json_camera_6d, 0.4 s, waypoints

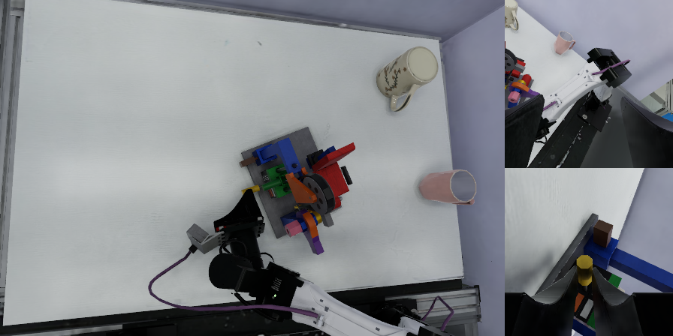R -10 64 668, -25 -81 53, 5 -56 -83, 14. L 25 234 224, 86 -46 22, 51 72 -47, 76. Camera 700, 23 -12 -97
{"right": {"position": [-0.010, 0.064, 0.668], "rotation": [-0.968, 0.176, -0.179, 0.051, -0.558, -0.829], "gripper": 0.014}, "left": {"position": [0.025, 0.234, 0.224], "rotation": [-0.054, -0.518, -0.854, 0.510, 0.721, -0.470], "gripper": 0.076}}

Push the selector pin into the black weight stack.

{"right": {"position": [-0.010, 0.064, 0.668], "rotation": [-0.968, 0.175, -0.179, 0.053, -0.558, -0.828], "gripper": 0.028}, "left": {"position": [0.025, 0.233, 0.224], "rotation": [-0.054, -0.519, -0.853, 0.510, 0.720, -0.470], "gripper": 0.037}}
